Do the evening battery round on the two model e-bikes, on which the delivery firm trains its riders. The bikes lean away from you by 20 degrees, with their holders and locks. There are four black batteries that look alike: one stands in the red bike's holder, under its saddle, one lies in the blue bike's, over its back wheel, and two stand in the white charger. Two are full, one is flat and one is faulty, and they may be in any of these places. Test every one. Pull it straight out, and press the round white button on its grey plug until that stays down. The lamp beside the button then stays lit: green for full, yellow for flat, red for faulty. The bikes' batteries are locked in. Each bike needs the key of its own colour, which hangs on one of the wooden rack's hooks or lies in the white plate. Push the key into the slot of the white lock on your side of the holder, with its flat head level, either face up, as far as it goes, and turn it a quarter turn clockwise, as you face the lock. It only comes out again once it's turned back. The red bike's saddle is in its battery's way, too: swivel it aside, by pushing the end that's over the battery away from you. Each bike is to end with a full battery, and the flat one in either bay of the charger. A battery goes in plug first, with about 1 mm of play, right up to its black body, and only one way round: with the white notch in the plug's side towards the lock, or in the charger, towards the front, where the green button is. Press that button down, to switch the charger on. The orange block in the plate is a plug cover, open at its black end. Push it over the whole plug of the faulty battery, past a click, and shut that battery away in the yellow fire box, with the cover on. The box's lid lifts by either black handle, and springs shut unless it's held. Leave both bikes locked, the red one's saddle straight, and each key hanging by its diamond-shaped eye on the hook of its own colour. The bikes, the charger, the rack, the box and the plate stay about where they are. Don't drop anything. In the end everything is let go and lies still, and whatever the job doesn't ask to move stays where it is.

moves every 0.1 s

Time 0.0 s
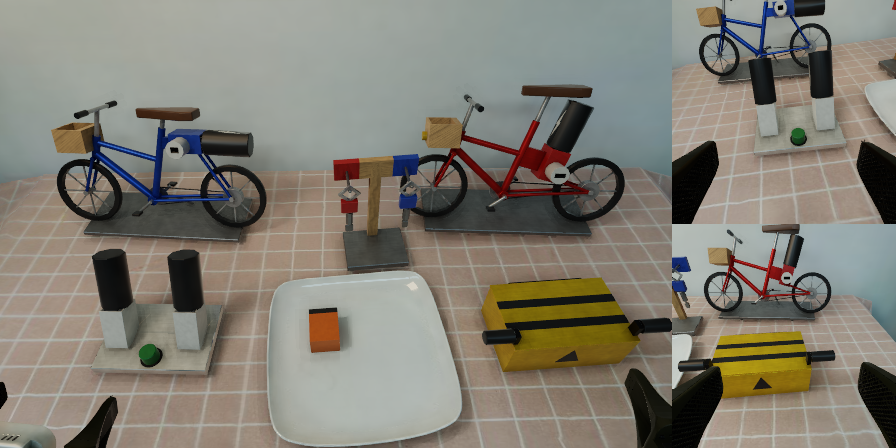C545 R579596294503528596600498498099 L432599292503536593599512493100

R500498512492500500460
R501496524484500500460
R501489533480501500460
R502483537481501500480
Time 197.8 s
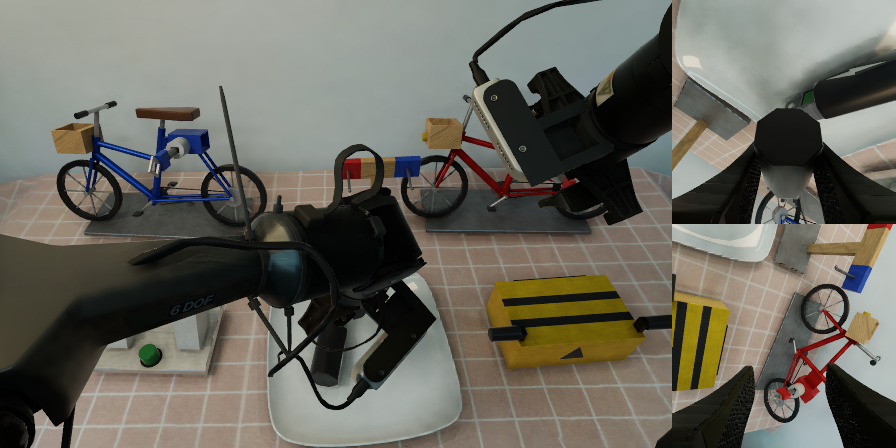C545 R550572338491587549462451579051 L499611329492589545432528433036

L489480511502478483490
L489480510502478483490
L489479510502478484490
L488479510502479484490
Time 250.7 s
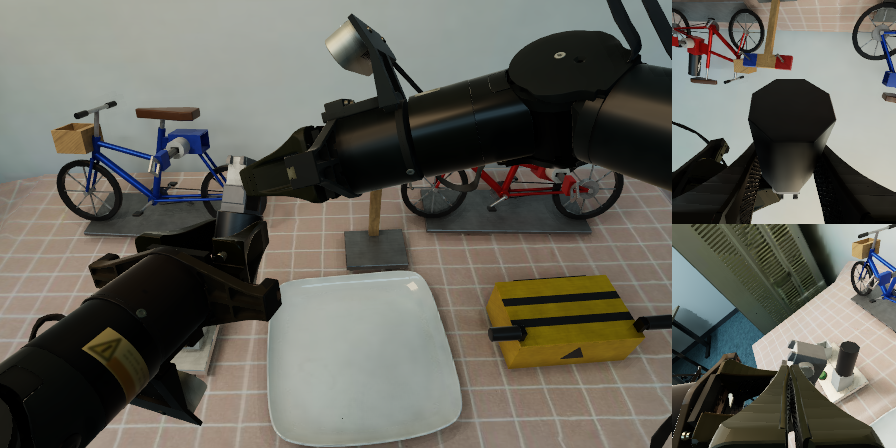C545 R481555318408536513531551581000 L478565313535530589406515531036

R497505505 L503499498
R498505505 L504499498
R499504504 L505499498
R500504504 L505499498
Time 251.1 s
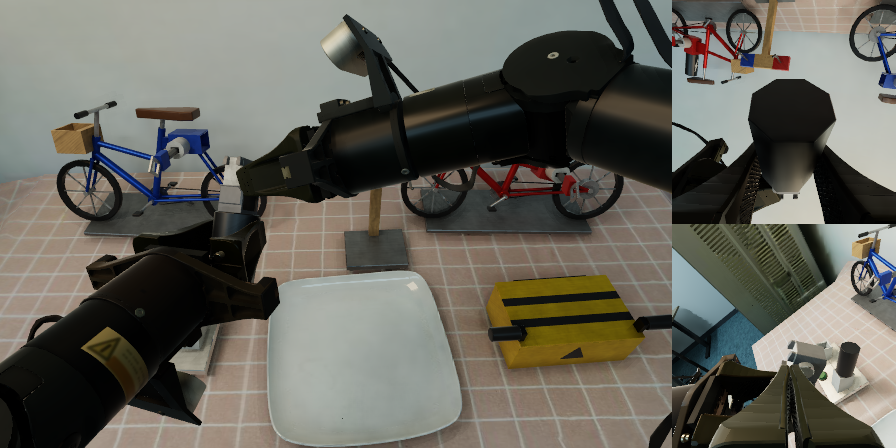C545 R480555318408536513531551580000 L477565313534530589406515530036

R501504504 L505499498
R501503503 L505499498
R505502503 L505499498
R509501502 L505499498
R509500502 L505499498
R511500501 L504499499
R512499501 L503499499
R513498501 L502499499
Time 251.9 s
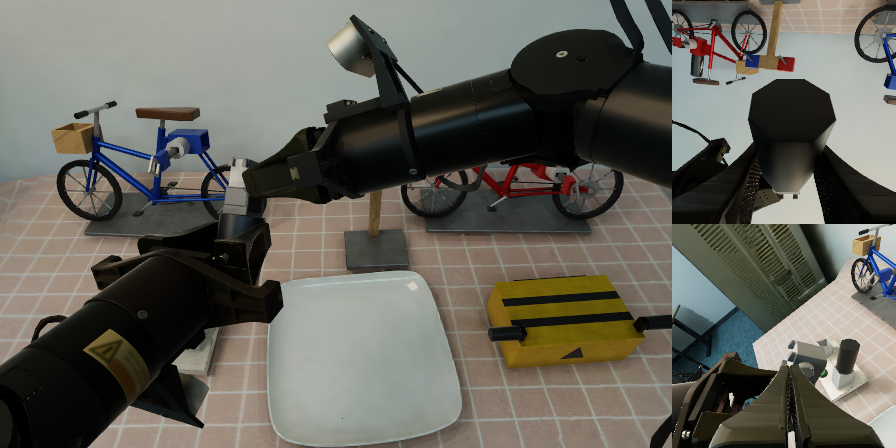C545 R481555317408537512530551580000 L479565312536530588407516532036

R512497502
R512497503
R513496505 L498499502
R512496505 L497500502
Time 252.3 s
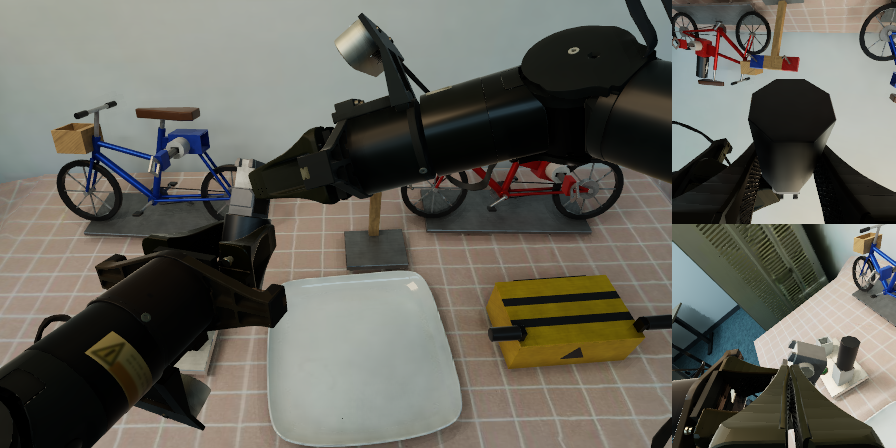C545 R483555317408537511530551580000 L480565312537530588407515535036

R511496505 L496500502
R509496506502503500500 L495500502499497499490
R509497506502503500500 L495499502499497499490
R509497506502503500500 L495499502499497499490
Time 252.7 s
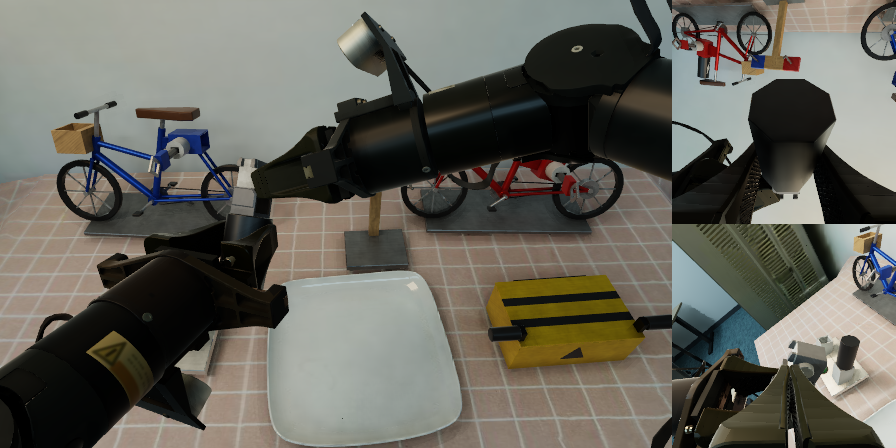C545 R483554316408537511530551580000 L480565312538530588407514535036

R509497506501503500500 L496500502
R508498505 L496501502
R506499505 L496501501
L496501501
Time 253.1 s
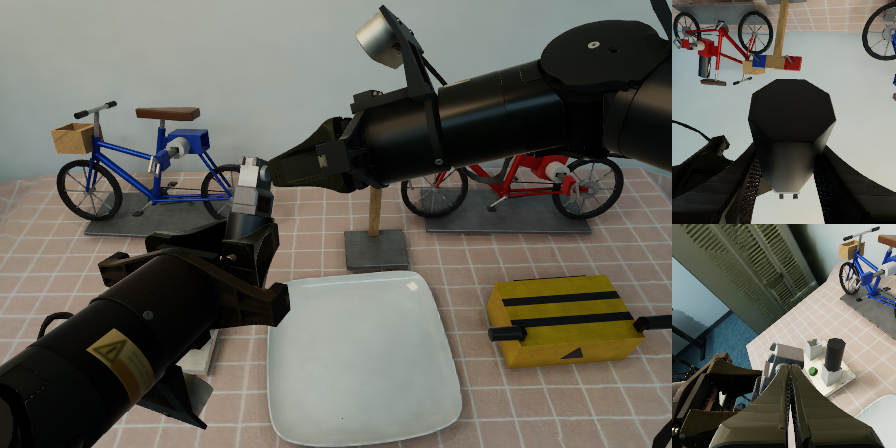C545 R486554320409537516534550580000 L480564312538530587408515535036

R498498493 L496501501
R496498492 L496501501
R497498492 L497501501
R497498493 L498501501
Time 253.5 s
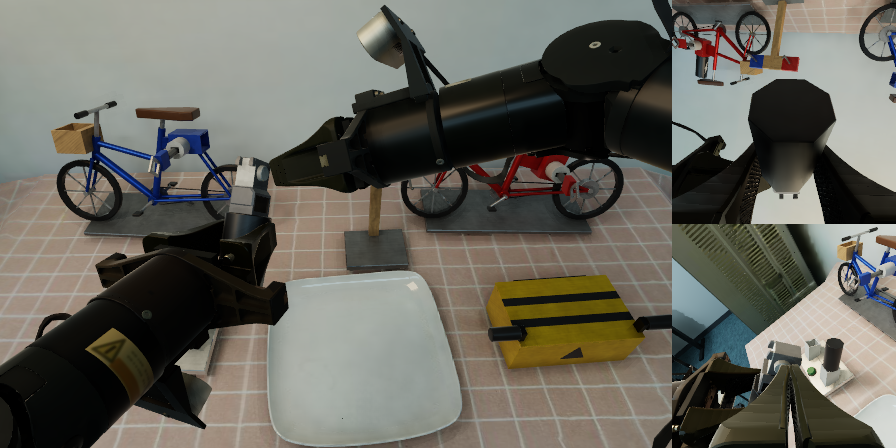C545 R486554320409537516534550580000 L480565312537530588407515534036

R498498495
R498499496
R499499498
hold
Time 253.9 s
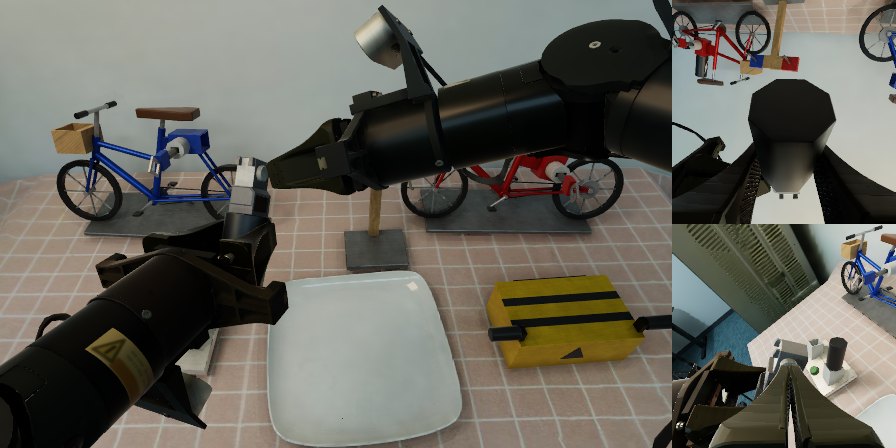C545 R486554319408537515533550580000 L480565312537530588407516534036

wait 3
R497502501
R494504501
R491505503
R490506505
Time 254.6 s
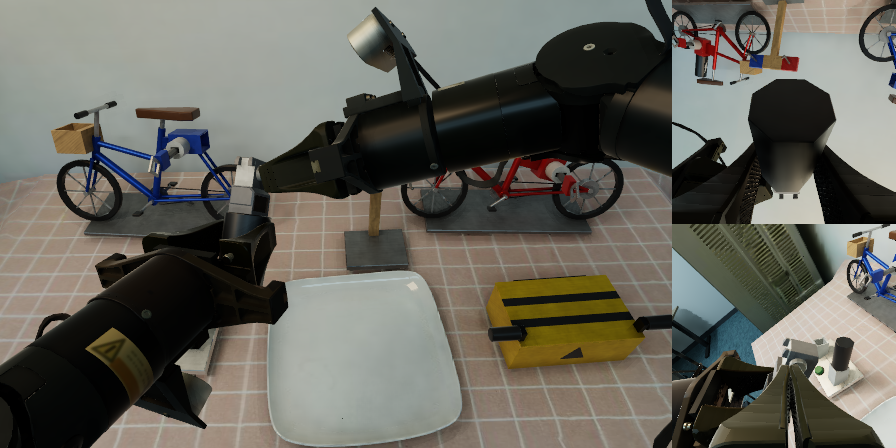C545 R484554318408537513532551580000 L480565312537530588407516534036

R491506508
R491504509
R491503509
R490504509 L502499499
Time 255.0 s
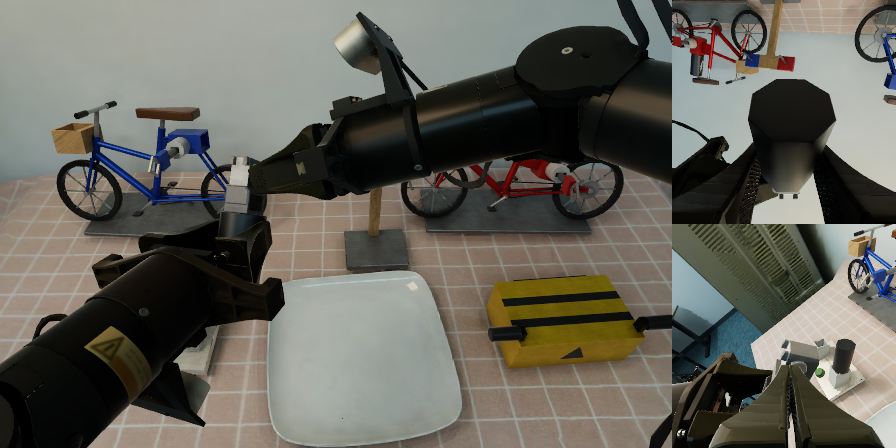C545 R482555319408537513531551580000 L478565313535530589406516531036

R492504508 L503499499
R495504507 L504499498
R496504506 L505500498
R497504506 L505500498
R497504506 L504500498
R497504506 L504500498
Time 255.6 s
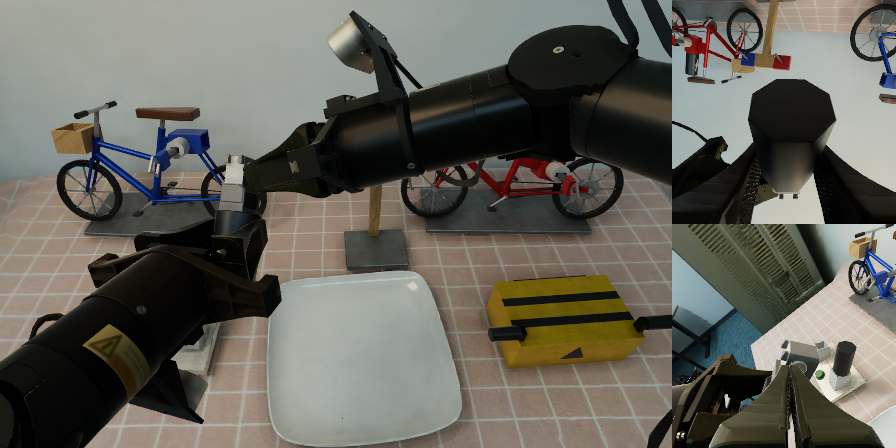C545 R481555319408537513531551580000 L478565313534530589406516530036

R497504506 L504500498
R498503505 L505499497
R498503505 L505499497501503501490
R499503505 L505499497501503501490
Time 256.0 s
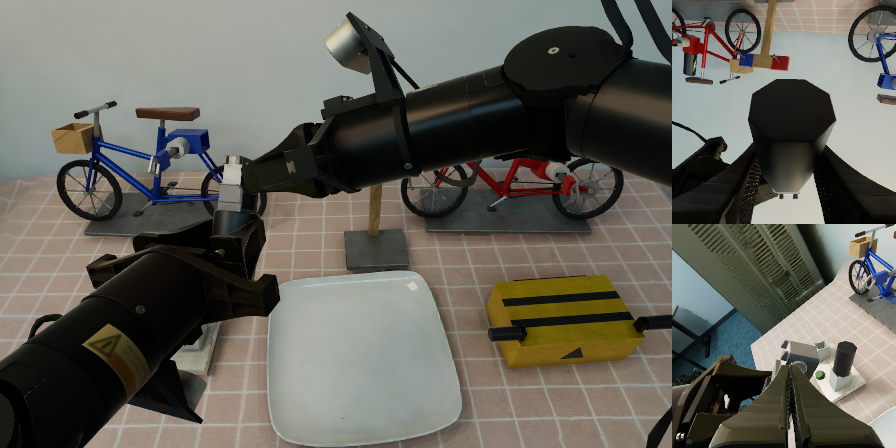C545 R481555319408537512531551580000 L477565313533531589406516529036

R499502505 L506499497501503501490
R499502505 L506499497501503501490
R500502504 L506499497501503500490
R500502504 L506498497501503500490
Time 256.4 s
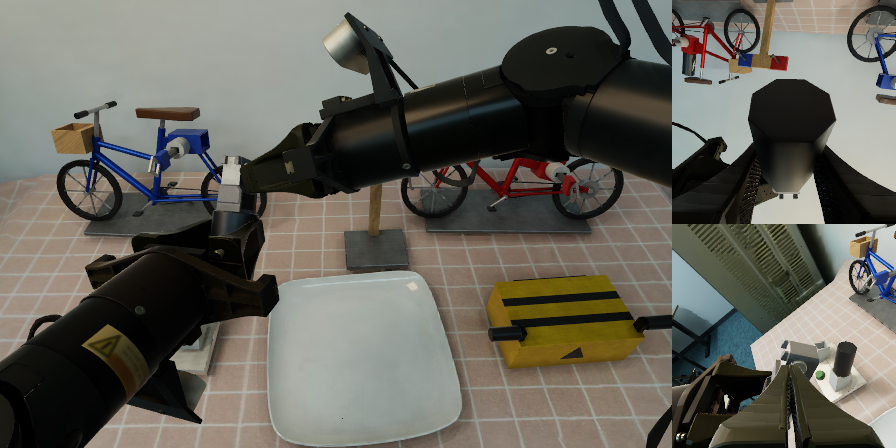C545 R480555319408537512531551580000 L477565313533531589406516529036

R500502505 L507499497501503500490
R498503506 L507499497501504501490
R496504506 L506499497501504501490
R495504507 L507498497501504501490
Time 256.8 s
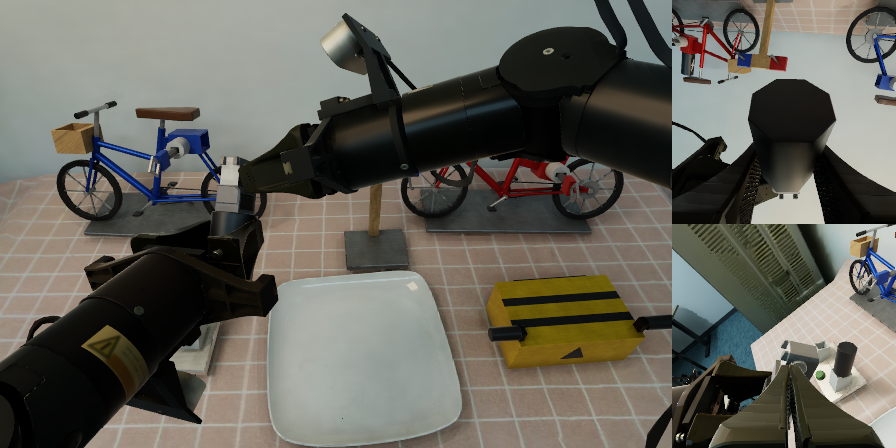C545 R480555319408537512531551580000 L477565313532531590405516528036

R494505508 L507498497501504501490
R494505508 L509498497501504501490
R493506509 L510498496501505501490
R493507509 L511498496501506501490
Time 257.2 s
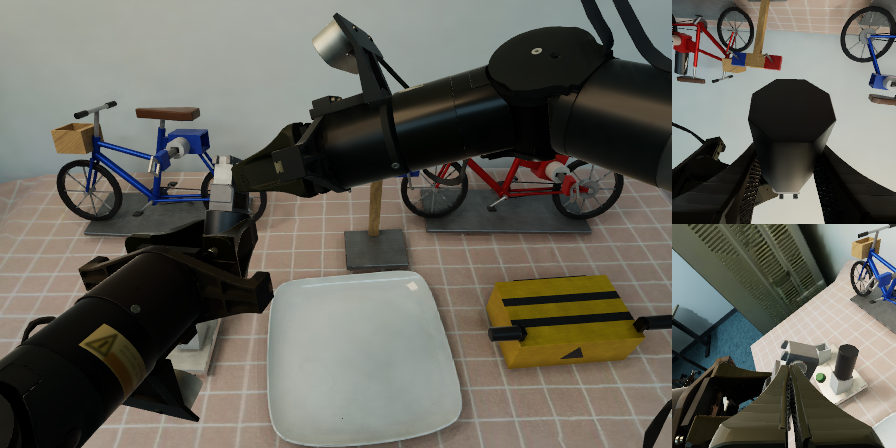C545 R478555320408537512531551581000 L475565314530531590405516526036

R493508509 L512498495501506501490
R493508510 L514497495501507501490
R493508510 L515496494501508500490
R493508510 L517496494501508500490
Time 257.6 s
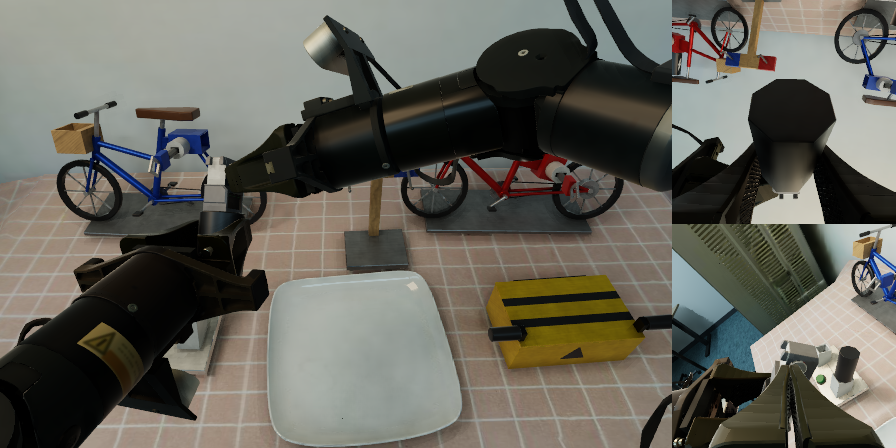C545 R477556320408537512530551581000 L474566314528531591404516524036

R492509511 L518496494502509500490
R492509511 L519495493502509501490
R492510512 L520495493502510501490
R494509512501503500500 L521494493502511502490
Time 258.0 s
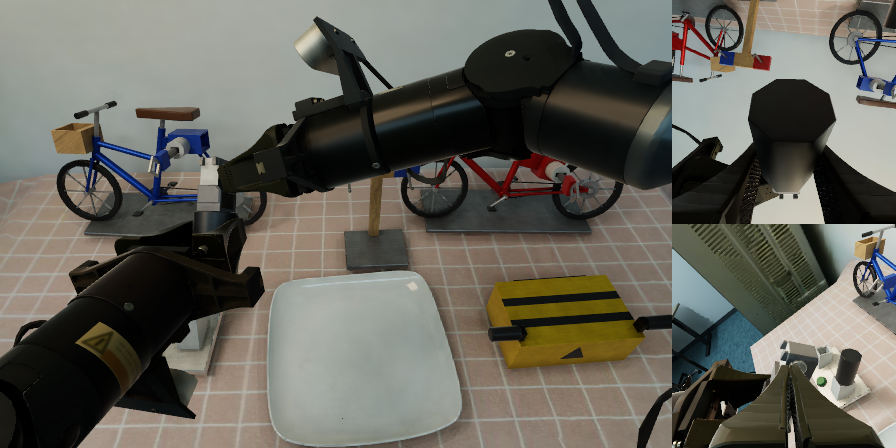C545 R475556321408537511530550581000 L472566315526532591404517521036

R496509511500503500500 L523494492502512502490
R497509511500503499500 L524494492502512502490
R498508510500504499500 L524494492502512502490
R498508510500504499500 L524493492503513502490
R498508510500504499500 L525494492503513502490
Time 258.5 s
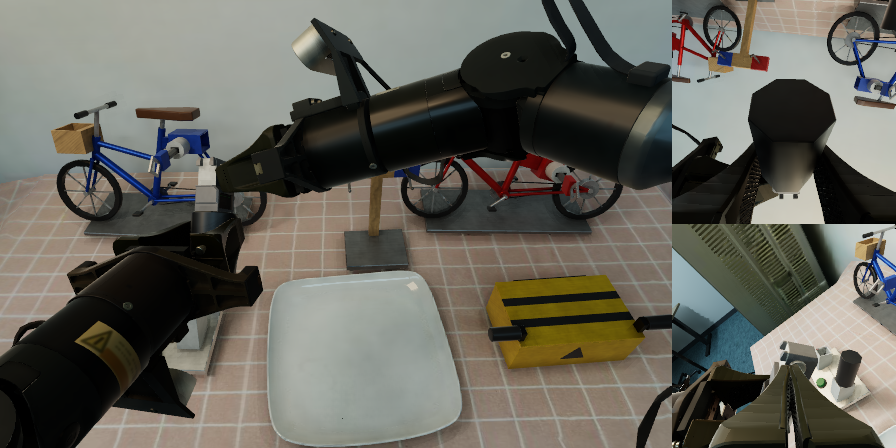C545 R475557321407536511529550581000 L472566315525532591404517520036

R498508510500504499500 L525494492503513502490
R498508510500503499500 L525494491502513501490
R498508510500503499500 L525494491502513501490
R498508510500503499500 L525493491503513502490
R506505506500503499500 L525494491503513502490
R513502502500503499500 L525494491502513502490
R519500499499503499500 L525494491502513501490
R520499496 L523493492503512501490
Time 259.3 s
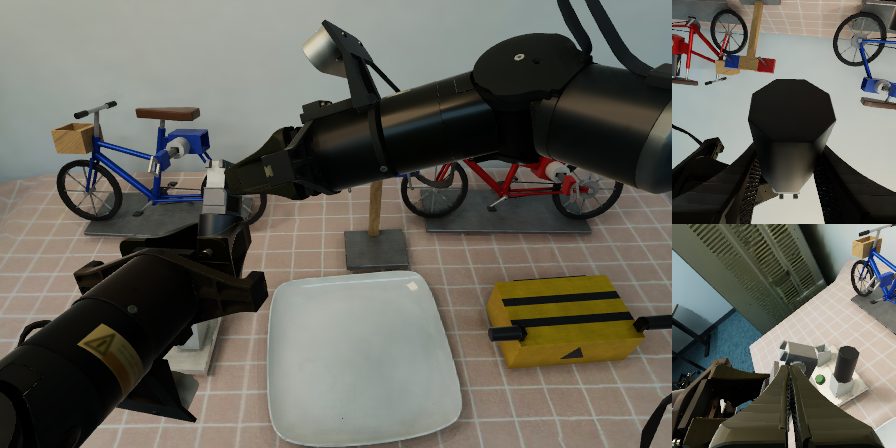C545 R477557320408537512531551581000 L474566314529532590404516524036

R517497496 L519493494503510501490
R516496497 L515493496502507501490
R514497497 L511494497502505501490
R514497497 L508495498501504500490
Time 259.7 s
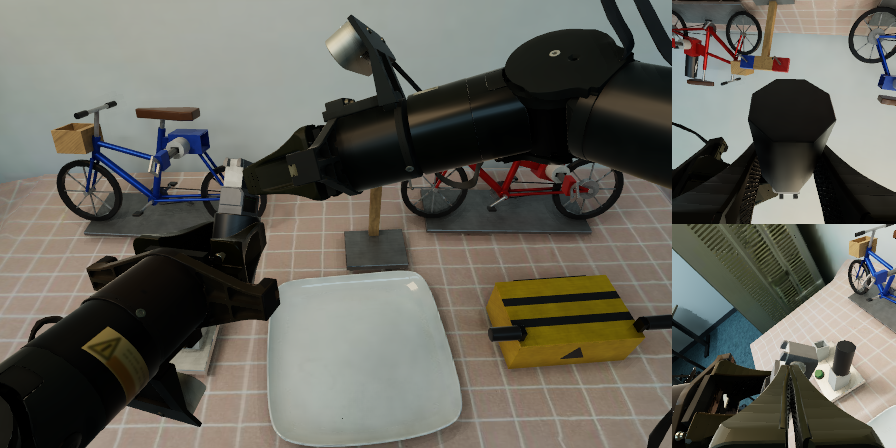C545 R481555319408537513531551580000 L478565313534531589406515531036

R513498497 L505498499
R510499498 L502499500
R509500499
R508500500 L498500501
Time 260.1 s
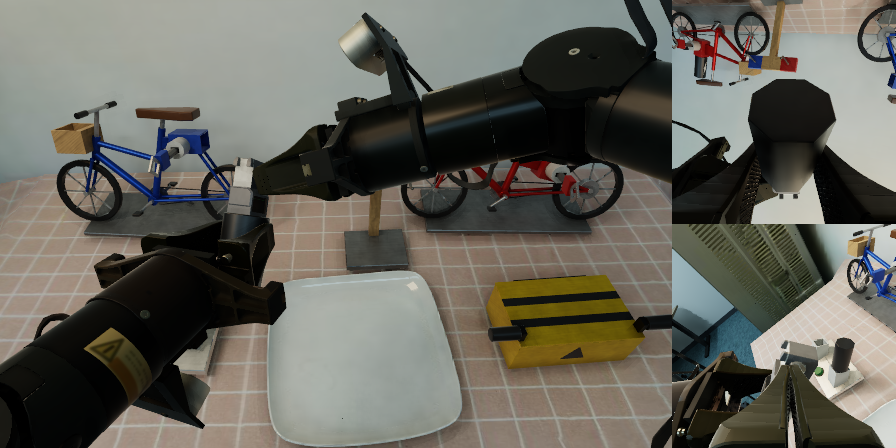C545 R483555318408537513532551580000 L479565312537531588407515534036

R505501500 L497500501
R501502501 L497500501
R501502502 L496500502
R502501502 L497500502
R502501502 L497500501
R502501502 L497500501
R502501502 L497500501
R502501502 L497500501
R502501501 L497500501
R502501501 L498500501
R501501501
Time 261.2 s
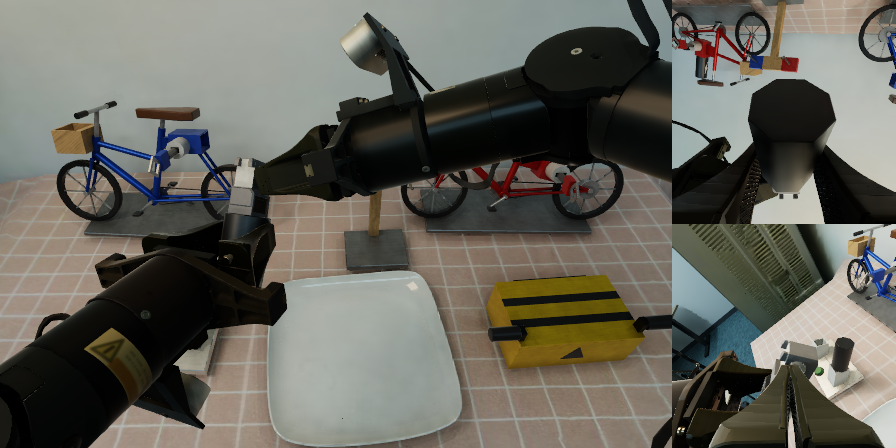C545 R483555318408537513531551580000 L480565312537531588407515534036

R501501501
R501501501
R501501501
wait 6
R504500500
R506500498
R506500498
R506501499 L498500501
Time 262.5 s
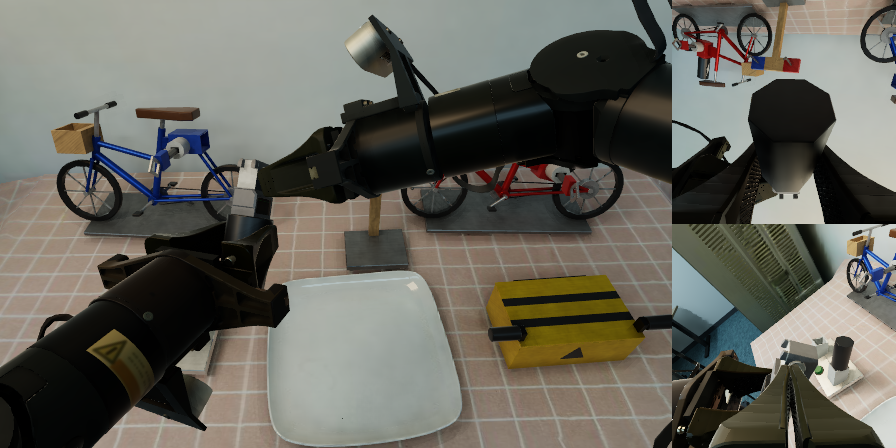C545 R484555318408537513532551580000 L480565312538531587407515535036

R506503501 L497500502
R505502501 L497500501
R502500499 L498500501
R498496495 L498501500
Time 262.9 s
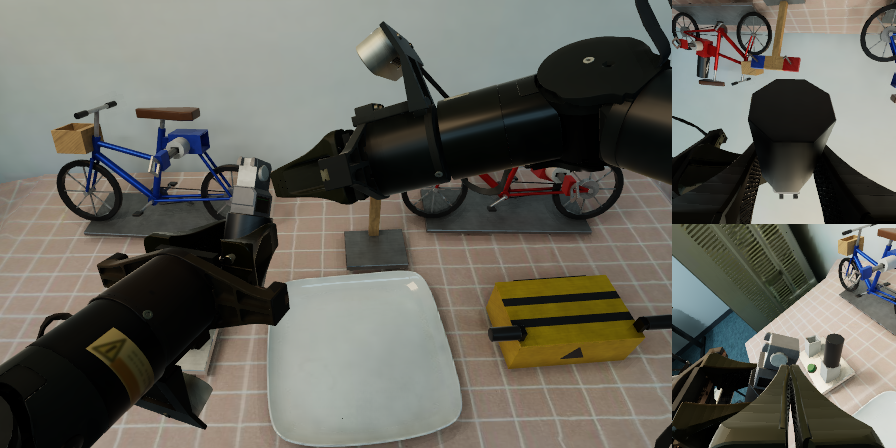C545 R486557319409538515534550579000 L480564312537530588407515534036

R498496494 L498501500
R498496494
R498496494
R498496494
R498496495
R498496496
R498497496
R499497498
R499497499
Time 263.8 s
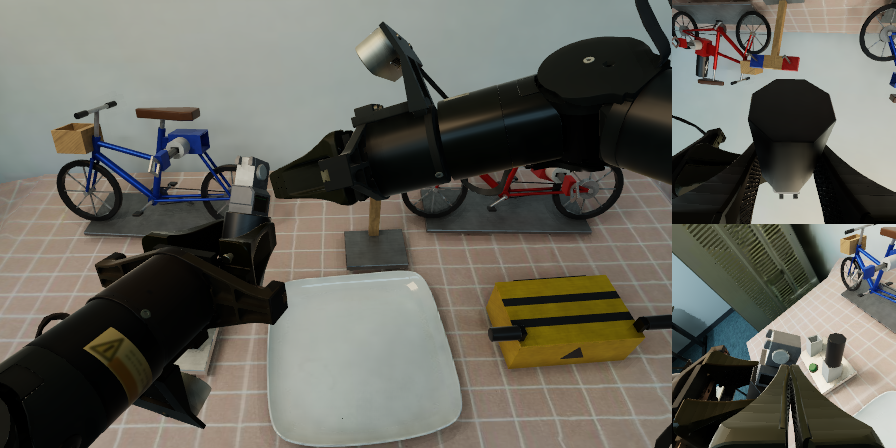C545 R486557319408538514533551580000 L480564312537530588407515534036

R499497499
R500498500
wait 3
R498499500
R496500501
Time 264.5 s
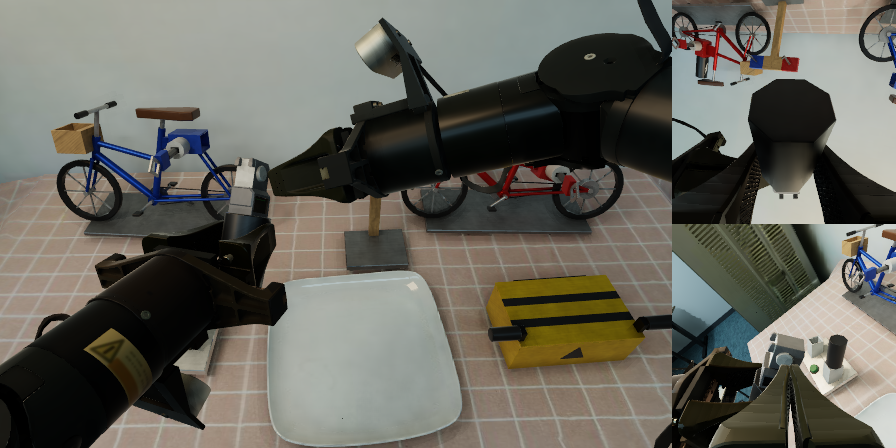C545 R486556319408537514533550580000 L480565312537531588407515534036

R495500501
R495501503
R496503503
R497505503
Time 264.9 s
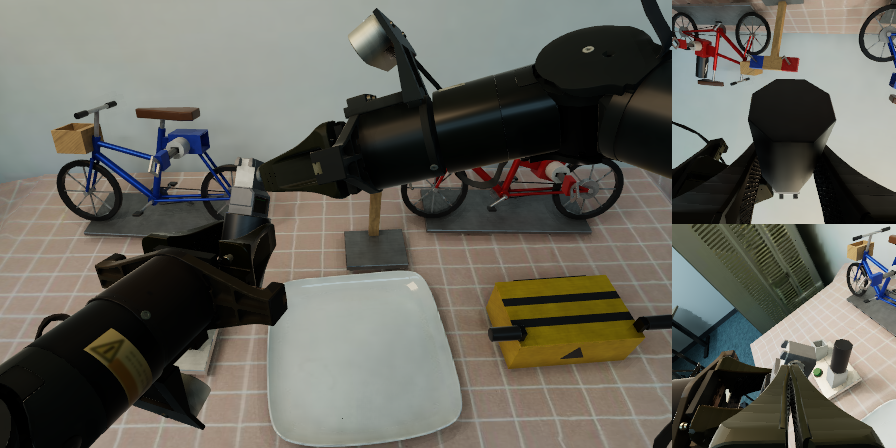C545 R485554318408536513531550581000 L480565312537531588407515534036

R499507504
R499507504
R499507504
R499506504
R500506504
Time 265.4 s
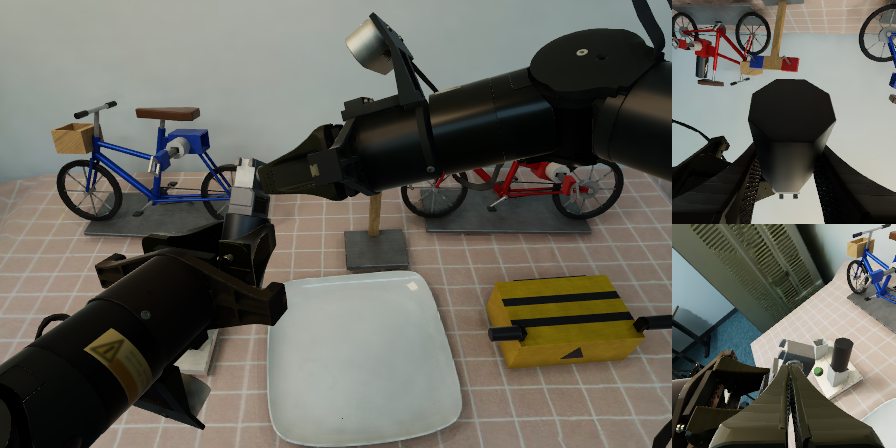C545 R484555318408536513531551580000 L480565312537531588407515534036

R500504503
R500502502
R500502501
hold
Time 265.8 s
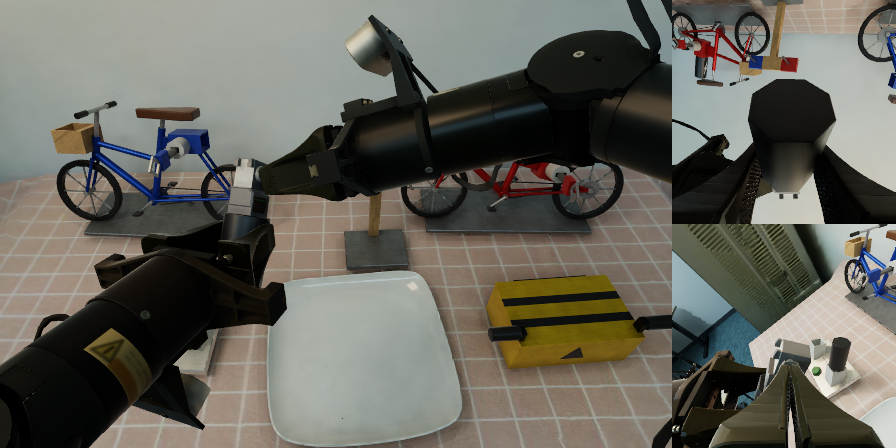C545 R484555319408537514532551580000 L479565312537531588407515534036

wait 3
R498501501
R496501502
R494501503
R493501504
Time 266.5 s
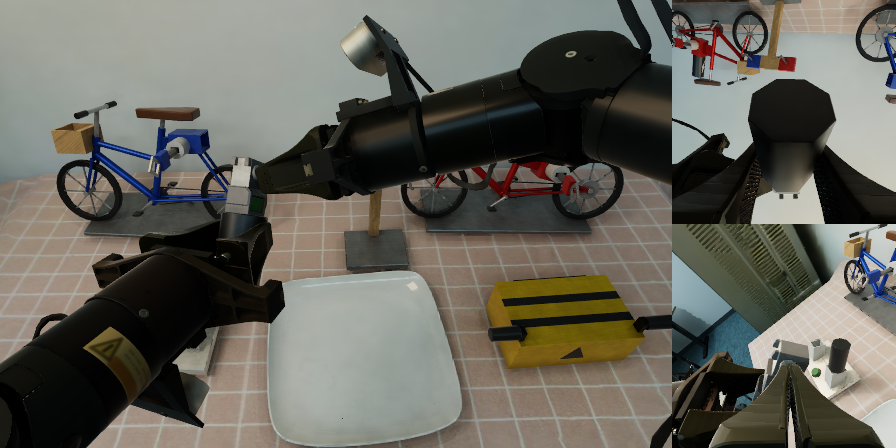C545 R483556320408537514532551580000 L479565312536531588407515532036

R494501503
R494502503 L503500499
R493502503 L503500499
R493503503 L504500499
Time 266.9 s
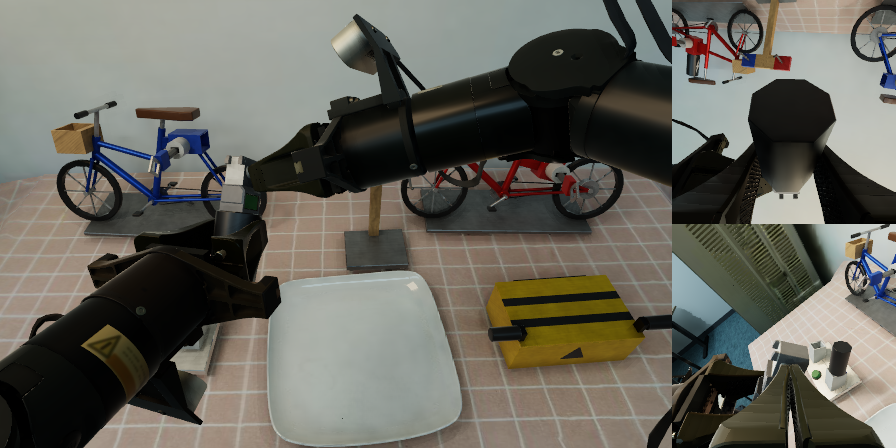C545 R482556320408537513532550580000 L478565313534531589406516530036

R494502503 L505500498
R496502502 L506499497
R497502502 L506499497501503501490
R497502501 L506499497501503501490
R497502501 L506499497
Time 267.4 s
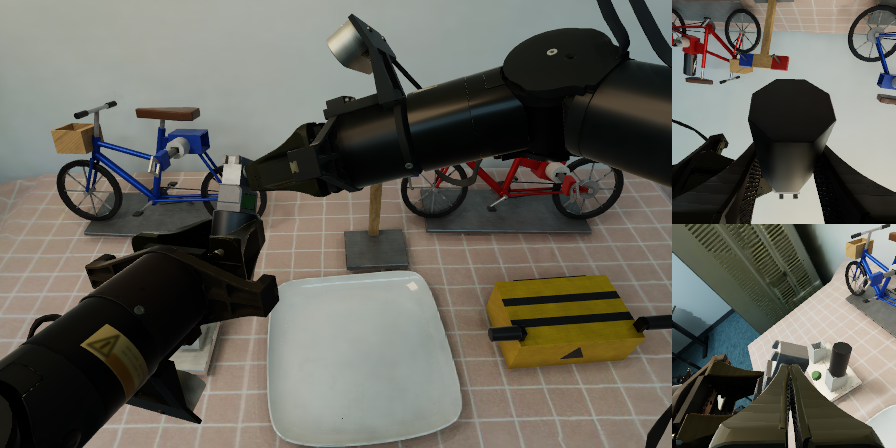C545 R481556320408537513532550580000 L477565313533531589406516529036

R497502502 L506499498501503500490
R497502502 L506499498501503500490
R497502502 L506499497501503500490
R498502502 L506499498501503501490
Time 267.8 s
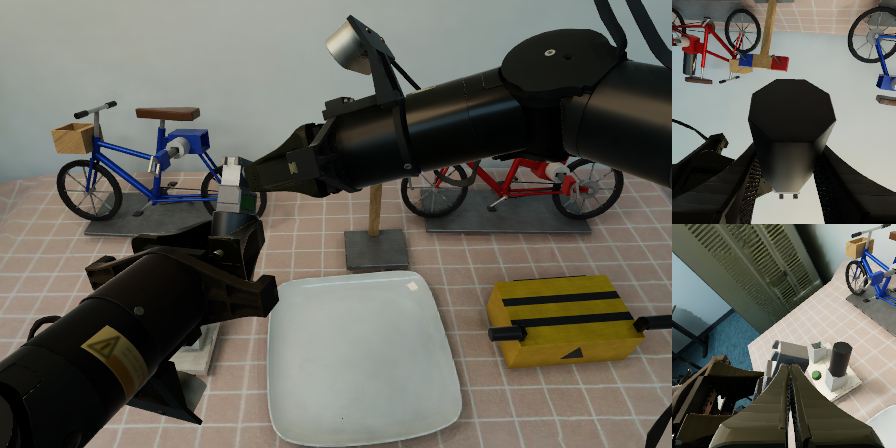C545 R481556320408537513532550580000 L477565313533531589406516529036

R498501502 L506499498501503501490
R498501501 L506498498501503501490
R512498498 L506498498501503501490
R525495494 L506498498501503501490
R537494492499502500500 L506499498501503501490
R545492493498504501500
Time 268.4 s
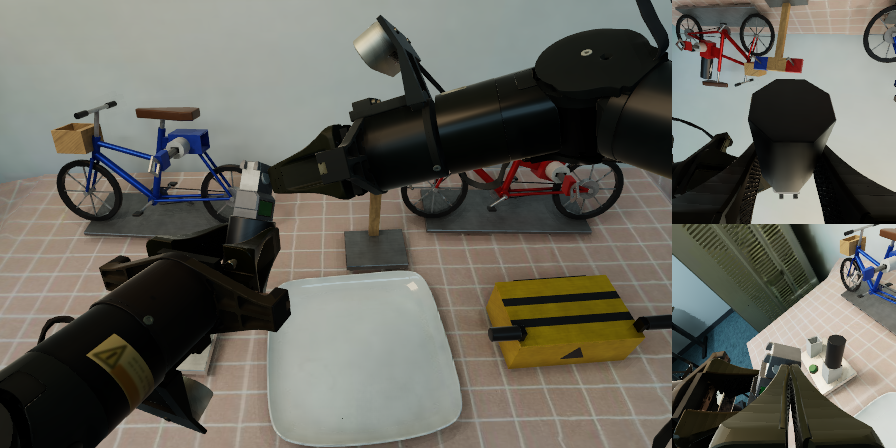C545 R488556320409538515534551579000 L481565311540530587408515537036

R536492494499503501500 L494499504500496500490
R535495499496505502540 L490499513498490496490
R536498506493509504540 L490500520496485492490
R534500508492510504540 L492502520495485490490
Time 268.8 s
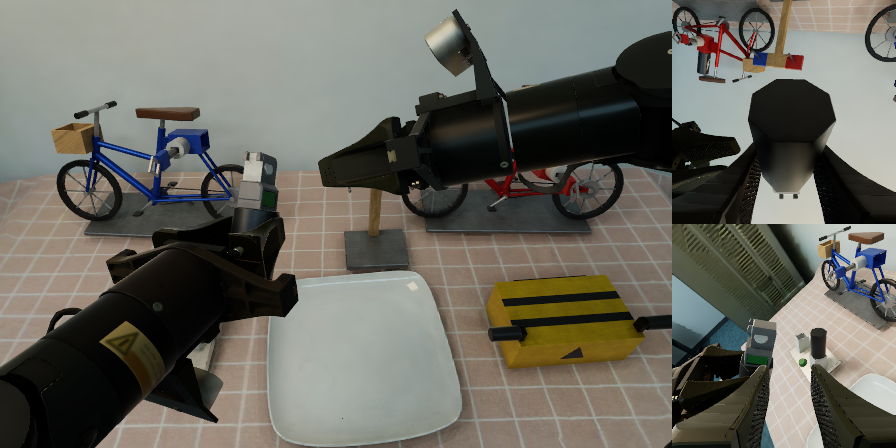C545 R499556322410538522541555573037 L482564314536530588407519532036

R536500509490512505536 L493502521495484488490
R538500509489513506522 L493502523495483487490
R533499507490511505509 L493502521496485489490
R534501507490511506500 L492503522496485488490
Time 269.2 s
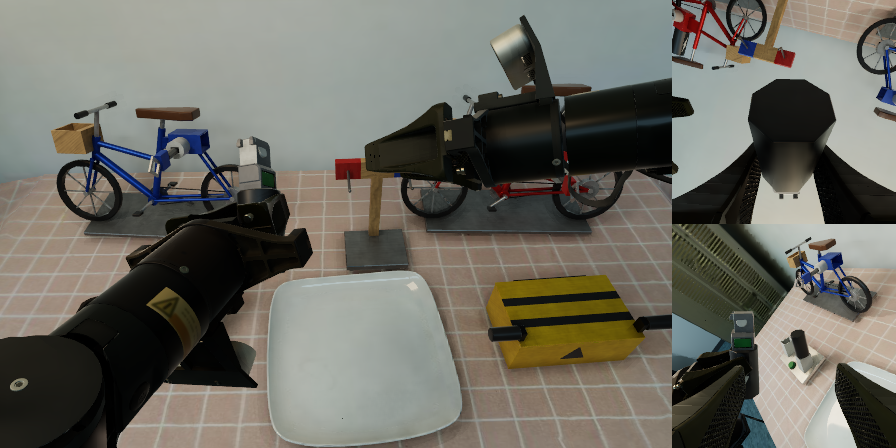C545 R511557327412537531548564560065 L482564319528531591407532518036

R536502507489512507500 L491503524496483487490
R531502505491510506500 L491503521497485489490
R531503506490511507500 L491503522497484488490
R534505506490512507500 L490504524497483487490
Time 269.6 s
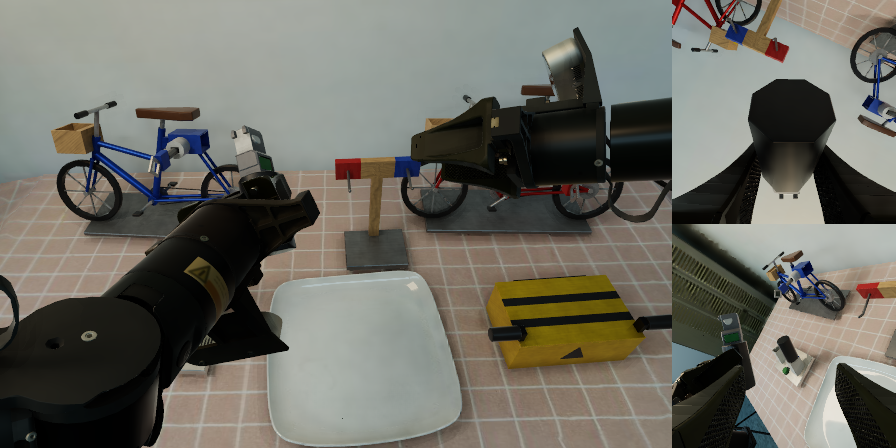C545 R522560331416537539552572545065 L482565326520531593410543505036

R528503504491510507500 L491504520498485488490
R530505505491510507500 L490505521498485487490
R532506506490512508500 L489506523498483486490
R527505504491510507500 L489505520499485489490
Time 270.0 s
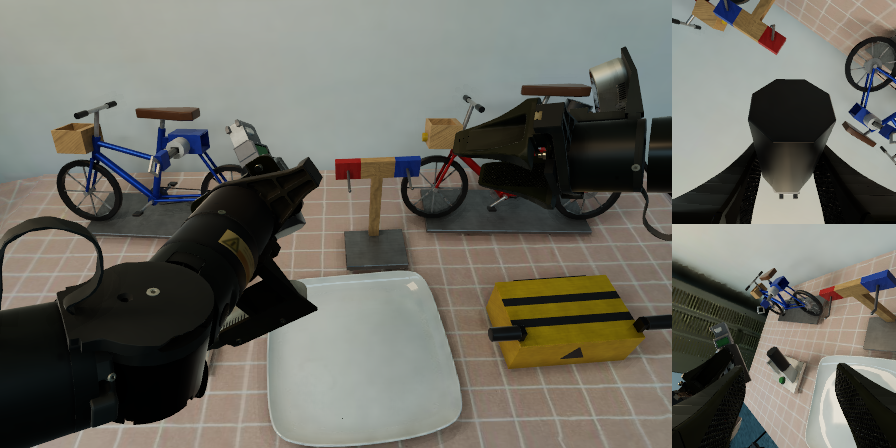C545 R532564334420536547553580529065 L481566332511531594417555492036

R528507505491510508500 L488506521499484488490
R531508506490511509500 L486507523499483487490
R526507504491509508500 L487506520500485488490
R528511505490510509500 L486507521500484487490
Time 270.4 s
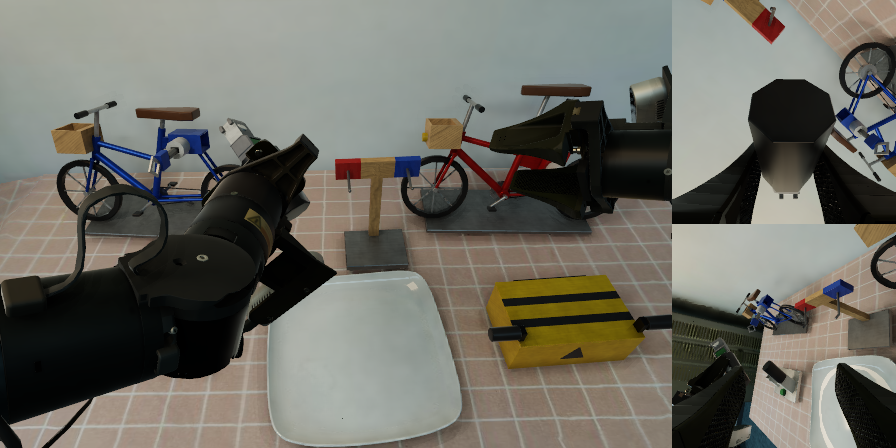C545 R542566337424536554550585514065 L480568338503532595425564481036

R531514506489511510500 L485508523501483486490
R526512505491509509500 L486507520501485488490
R528513505490510510500 L484508521501484488490
R530514506490511511500 L484509522502483487490
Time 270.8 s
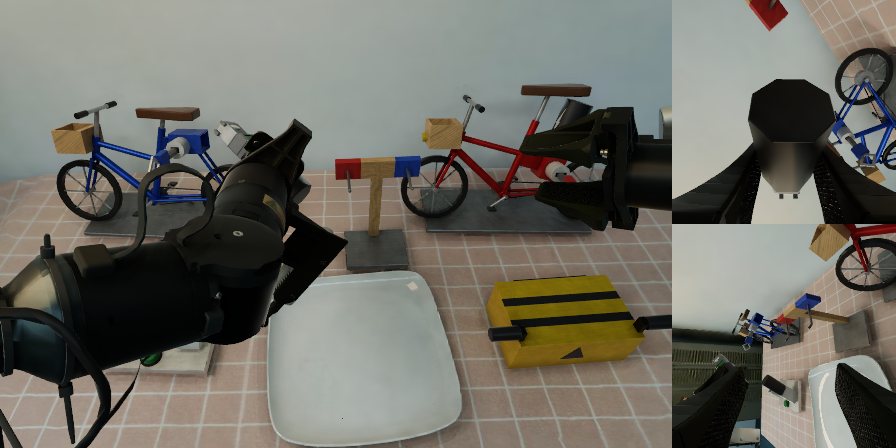C545 R551571340428536560544590499065 L478571345494532595437573472036

R526512504491509510500 L484508519502485489490
R527513503491510510500 L483509520503484488490
R530514503490511511500 L481510522503483486490
R526512502492509510500 L482508519503484488490
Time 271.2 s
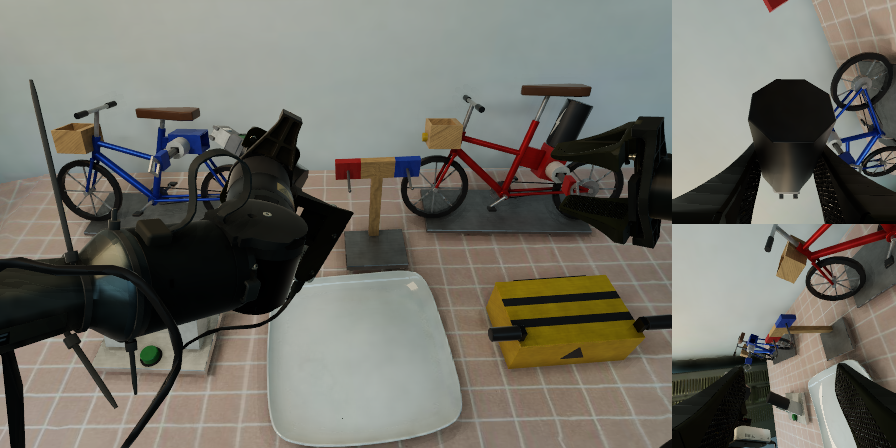C545 R560576342433537564536592485065 L476574350487531594449579466036

R528513502492510511500 L481510519503484488490
R530515501491511513500 L480511521504483487490
R525512500493509511500 L481509517504485488490
R526514502493509512500 L479511518505484488490
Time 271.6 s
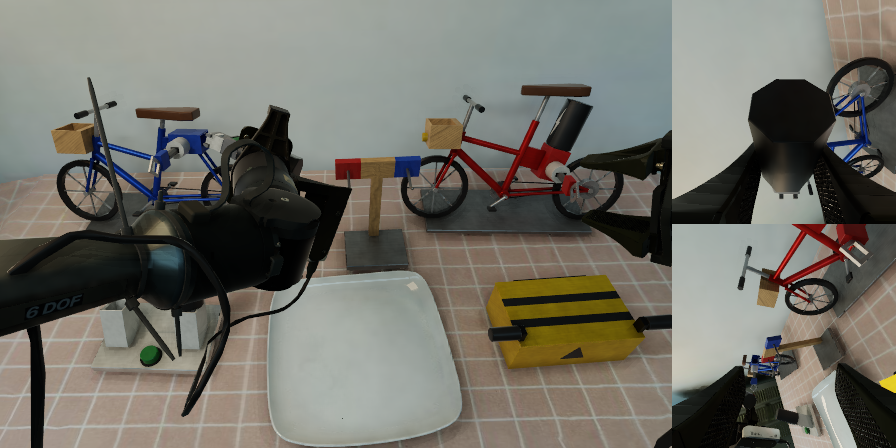C545 R571583344438537569523593471065 L473578357477531592466586462036

R528516504493509512500 L477512520506483487490
R523513503494508511500 L479510517505484489490
R515514509497504508500 L477512519506483487490
R509514515500501506500 L474514521507482486490
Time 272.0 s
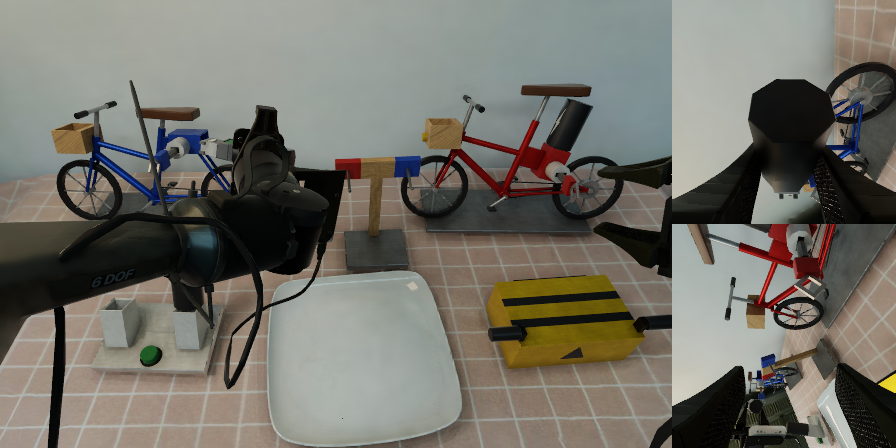C545 R578589346441537572512592462065 L470582364469530590482591463036

R506514521502499505500 L476517525507483487490
R505512523504497504500 L479517527505486491490
R502511523504496503500 L485514526504491495490
R501510522504496503500 L488511523503494497490
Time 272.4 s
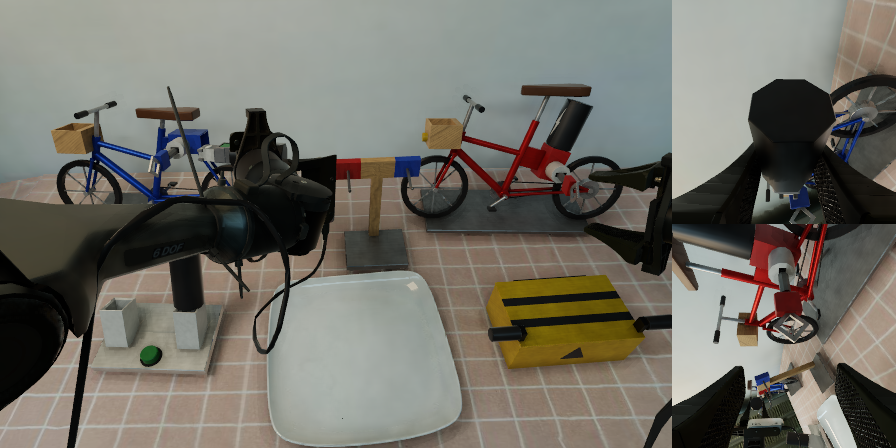C545 R581597354439536571509592462065 L466588372462530587493593465036

R500504515504497503500 L490507515502496498490
R499498507504498502500 L492506514501497498490
R497493502504498502500 L493505514501497498490
R497491500504498502500 L493506514501497499490
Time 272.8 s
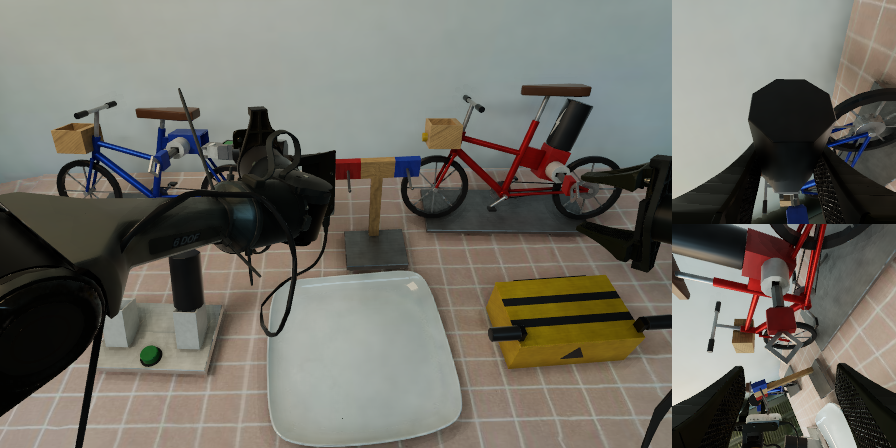C545 R581599357438535570509592463065 L466590377461530587494594466036

R497491499503499502500 L492505509501497499490
R497491499503499502500 L492504508501497499490
R497492499503499501500 L492503508501497499490
R498493499503499501500 L492503509501497499490
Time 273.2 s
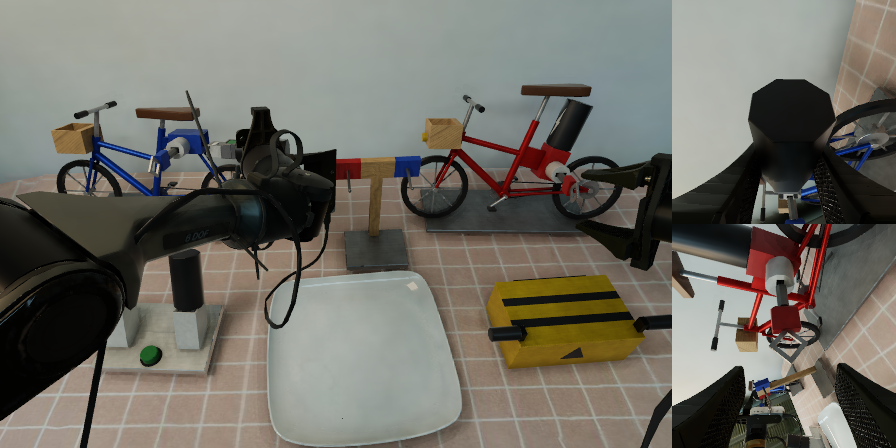C545 R581599357437533571508593464065 L466592380461529587495594466036

R498495499 L492503508501497499490
R499496499 L492504508500497499490
R500498499 L492503507
L492502505
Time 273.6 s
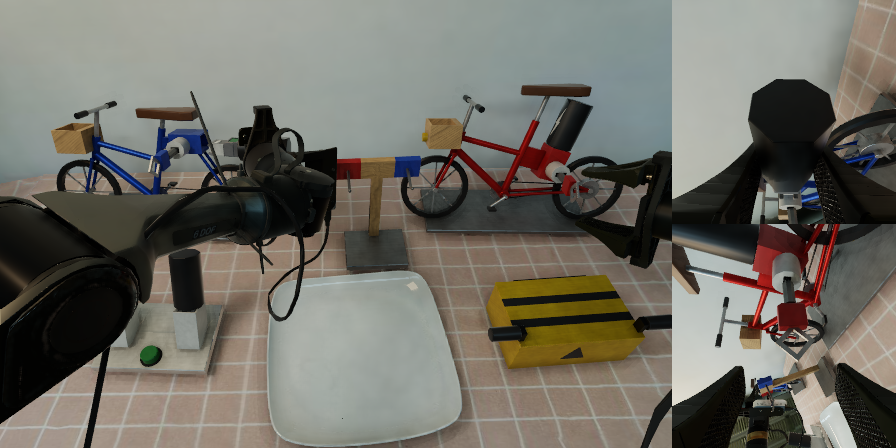C545 R580597357437531571508594466065 L466593383461529587494594466036

L491501502501497499490
L491501500501497499490
L491501500501497499490
L491501500500497499490
